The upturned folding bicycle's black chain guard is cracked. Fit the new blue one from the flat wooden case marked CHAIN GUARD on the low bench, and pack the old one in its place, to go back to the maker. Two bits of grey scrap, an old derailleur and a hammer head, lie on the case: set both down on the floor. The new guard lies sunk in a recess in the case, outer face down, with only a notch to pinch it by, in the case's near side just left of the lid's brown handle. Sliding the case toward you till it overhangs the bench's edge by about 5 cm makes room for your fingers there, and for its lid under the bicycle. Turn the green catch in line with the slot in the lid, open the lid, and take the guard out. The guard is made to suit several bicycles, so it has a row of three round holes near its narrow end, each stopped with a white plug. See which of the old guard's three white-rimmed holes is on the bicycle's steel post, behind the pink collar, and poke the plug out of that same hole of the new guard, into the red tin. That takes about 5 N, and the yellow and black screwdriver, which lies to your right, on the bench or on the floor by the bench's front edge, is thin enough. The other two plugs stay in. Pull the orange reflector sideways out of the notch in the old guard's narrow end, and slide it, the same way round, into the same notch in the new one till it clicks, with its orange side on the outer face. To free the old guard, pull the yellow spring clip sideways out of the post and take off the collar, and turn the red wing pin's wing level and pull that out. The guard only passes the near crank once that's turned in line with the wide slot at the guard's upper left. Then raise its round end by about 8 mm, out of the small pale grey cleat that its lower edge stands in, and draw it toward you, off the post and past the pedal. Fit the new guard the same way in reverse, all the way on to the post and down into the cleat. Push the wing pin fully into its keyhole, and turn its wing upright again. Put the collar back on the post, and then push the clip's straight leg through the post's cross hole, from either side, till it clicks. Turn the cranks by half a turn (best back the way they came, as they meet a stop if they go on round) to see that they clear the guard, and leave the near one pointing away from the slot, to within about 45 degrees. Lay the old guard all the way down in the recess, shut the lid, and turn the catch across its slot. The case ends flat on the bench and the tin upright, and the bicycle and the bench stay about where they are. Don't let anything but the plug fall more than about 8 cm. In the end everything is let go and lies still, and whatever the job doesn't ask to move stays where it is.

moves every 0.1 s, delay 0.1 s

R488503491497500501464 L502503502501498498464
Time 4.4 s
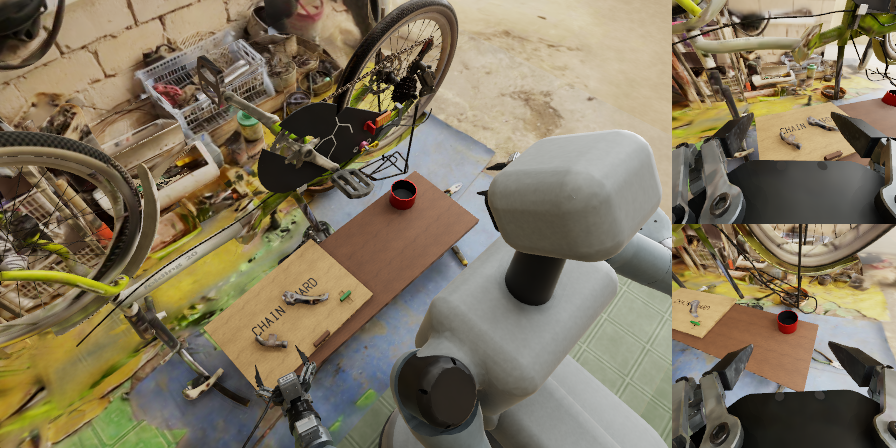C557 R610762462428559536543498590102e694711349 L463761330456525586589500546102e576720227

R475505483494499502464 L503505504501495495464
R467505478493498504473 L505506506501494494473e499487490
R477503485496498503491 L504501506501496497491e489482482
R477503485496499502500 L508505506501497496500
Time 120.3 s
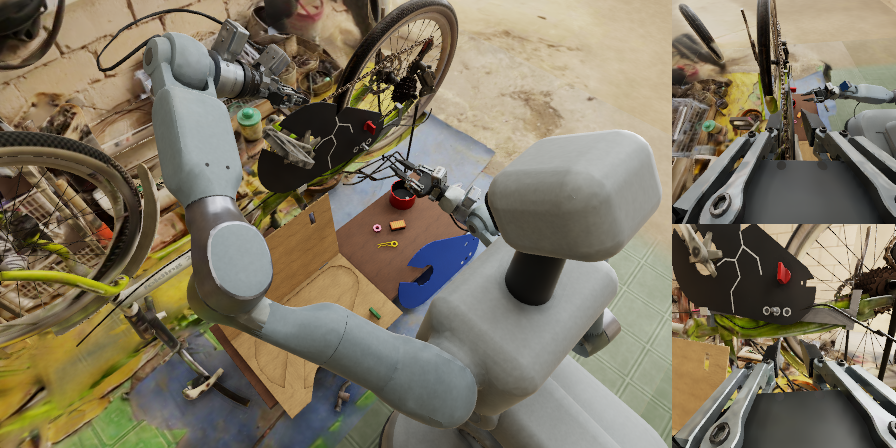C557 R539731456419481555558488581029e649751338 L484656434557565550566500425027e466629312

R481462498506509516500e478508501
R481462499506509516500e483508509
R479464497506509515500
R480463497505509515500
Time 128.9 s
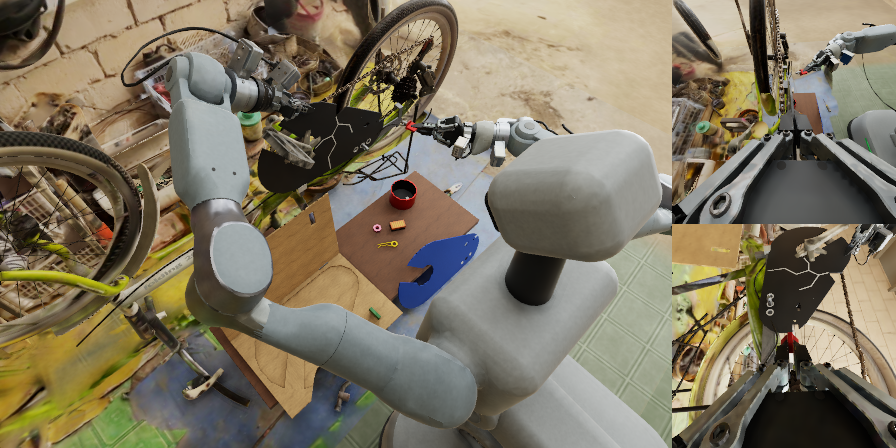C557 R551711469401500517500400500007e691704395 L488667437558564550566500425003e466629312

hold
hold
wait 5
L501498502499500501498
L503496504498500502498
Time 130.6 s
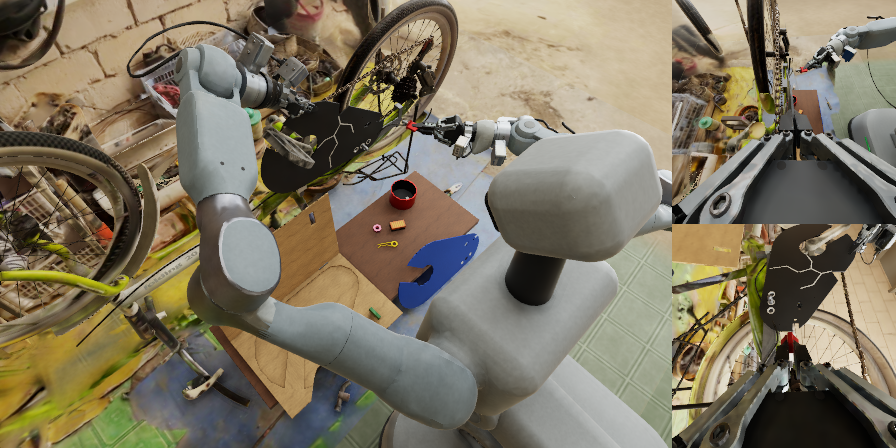C557 R552712470401501516499400500007e691702396 L490665436554568550568501426003e468624309

L525498475501503497498
L530498469502503495498
L535497465501504496498
L538496466500504498498
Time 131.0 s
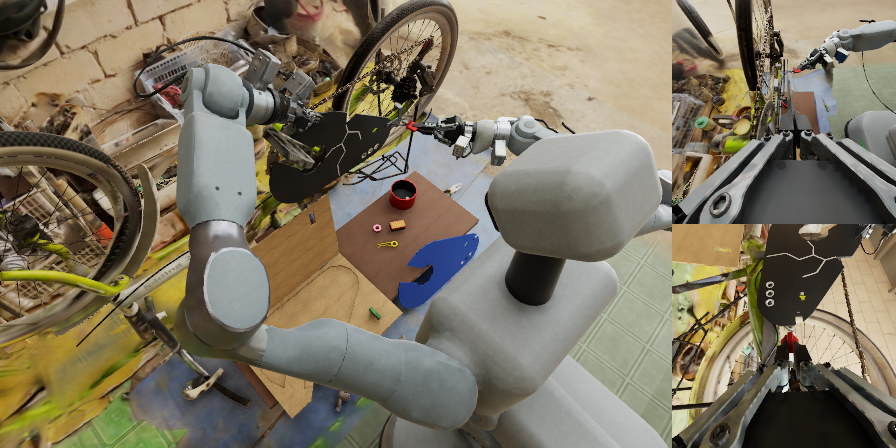C557 R552712470401501516499400500007e691702396 L495666427555566552569501427003e466625299

L535497473499504498498
L534498473499504498498
L534498470500503499498
L532497472500503499498e506493476
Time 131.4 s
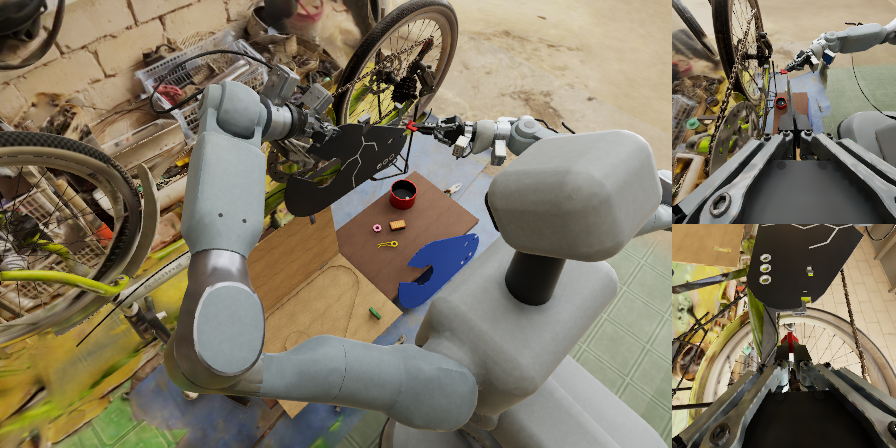C557 R552712470401501516499400500007e691702396 L505666417555565552568500427003e465625288

L532502471505504504498e507496468
L529508469509503509498
L529507470508503507498
L526519477506504505498
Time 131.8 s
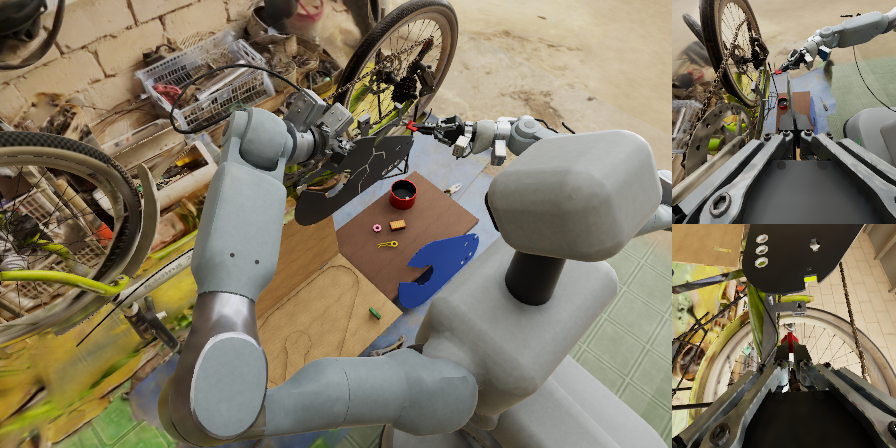C557 R552712470401501516499400500007e691702396 L512667408550564558568512428003e466626274

L521530483505504505498
L519537483504504504498
L518526486502504502498
L515527489501503501498
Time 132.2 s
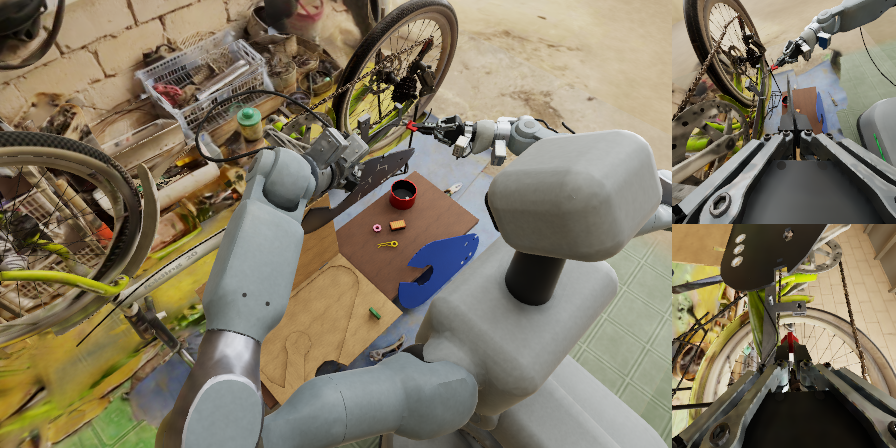C557 R552712470401501516499400500007e691702396 L516677403545563563566524429003e465631266

L512532493502502502498
L512540491501503501498
L513528491501503500498
L512528492500503500498
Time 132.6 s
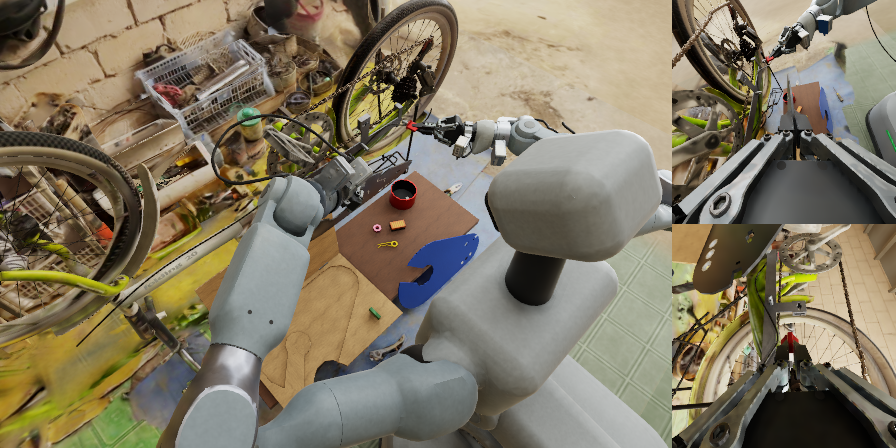C557 R552712470401501516499400500007e691702396 L516689402543562566565530430003e464636264

L511532494501503501498
L511540492501502501498
L512528492e493517500
L513528491500503500498e492519500
